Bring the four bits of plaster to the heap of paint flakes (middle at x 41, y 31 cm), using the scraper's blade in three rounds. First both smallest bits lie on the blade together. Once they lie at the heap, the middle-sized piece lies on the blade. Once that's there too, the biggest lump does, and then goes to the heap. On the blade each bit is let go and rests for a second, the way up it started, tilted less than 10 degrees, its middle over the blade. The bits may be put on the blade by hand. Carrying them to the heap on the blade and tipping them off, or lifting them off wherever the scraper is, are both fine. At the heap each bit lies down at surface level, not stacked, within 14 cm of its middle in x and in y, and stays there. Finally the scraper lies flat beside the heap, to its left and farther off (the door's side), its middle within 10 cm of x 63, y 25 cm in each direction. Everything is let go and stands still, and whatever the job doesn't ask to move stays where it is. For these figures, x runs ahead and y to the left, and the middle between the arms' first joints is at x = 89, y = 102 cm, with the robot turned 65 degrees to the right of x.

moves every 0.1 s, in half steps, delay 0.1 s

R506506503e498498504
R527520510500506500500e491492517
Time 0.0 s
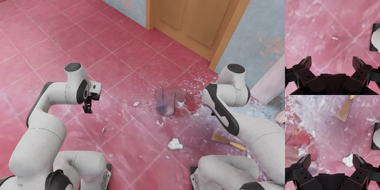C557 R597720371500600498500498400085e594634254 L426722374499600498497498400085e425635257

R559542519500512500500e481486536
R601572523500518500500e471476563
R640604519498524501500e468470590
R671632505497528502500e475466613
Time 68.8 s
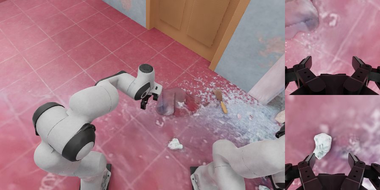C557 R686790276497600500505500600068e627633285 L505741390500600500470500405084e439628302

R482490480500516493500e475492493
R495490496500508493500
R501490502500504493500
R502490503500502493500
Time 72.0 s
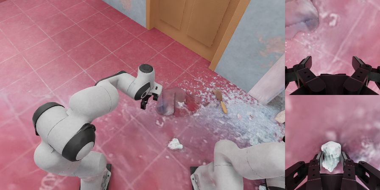C557 R683795272500600500518500598037e632635282 L505741390500600500470500405084e439628302

R497498502
R497498502
R497498502
R497480502
R497464502
R497428502
R496396500
R493388500
R489392497
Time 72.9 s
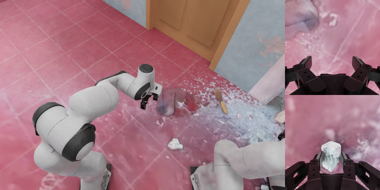C557 R685787273500600501518499598037e624632283 L505741390500600500470500405084e439628302

R485422497
R480452498
R480476498
R482488497
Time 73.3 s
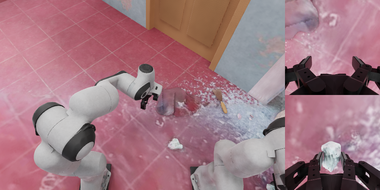C557 R685779273502600501519499598037e613629285 L505741390500600500470500405084e439628302

R485492495
R488490495
R491490496
R494490497
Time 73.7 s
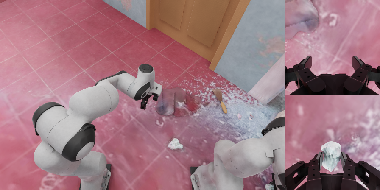C557 R683779273501600501519499598037e611628285 L505741390500600500470500405084e439628302

R496492498
R497496499
hold
hold
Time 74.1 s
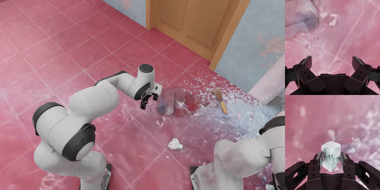C557 R683777272501600500518499598037e610628285 L505741390500600500470500405084e439628302

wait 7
R509502504500498500490e509502499
R525500520500488500490e519504501
R550500547500476500490e534506506
R580498583500462500490e553510511
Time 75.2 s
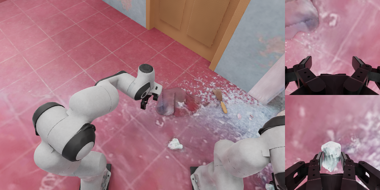C557 R684777275501600500515500599037e611628286 L505741390500600500470500405084e439628302

R606500624499446503490e575516522
R621504666499434503490e593524534
R625508710500422504490e605532550
R617516751500414504490e613540571
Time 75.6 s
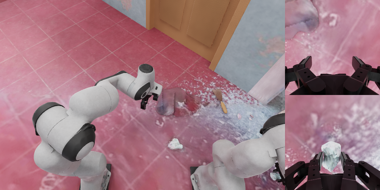C557 R698775297502600500486501599037e617630290 L505741390500600500470500405084e439628302

R582520683500436504490e589536559
R567524706500432504490e586542577
R548528736499424505490e580550595
R523528796500410504490e571562623
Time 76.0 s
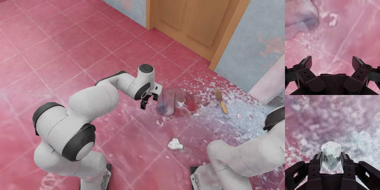C557 R707775331502600500451501587037e626634301 L505741390500600500470500405084e439628302

R514526737500432504490e555552600
R481532760500428504490e542560617
R449538772499422505490e527568627
R461532705499438503490e522556598
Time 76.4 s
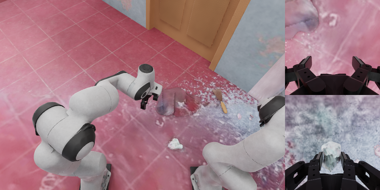C557 R703777367502600500424501565037e630639314 L505741390500600500470500405084e439628302

R425536735499434503490e506564614
R390540743499428503490e491572621
R418532683499444503490e494558594
R389536696499442503490e479566600
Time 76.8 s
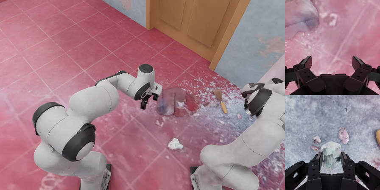C557 R686780407502600500406501533037e628647330 L505741390500600500470500405084e439628302

R370538688499440503490e469568599
R351538687499436503490e460572599
R345538672499440503490e455570590
R369534638498452504490e460564576
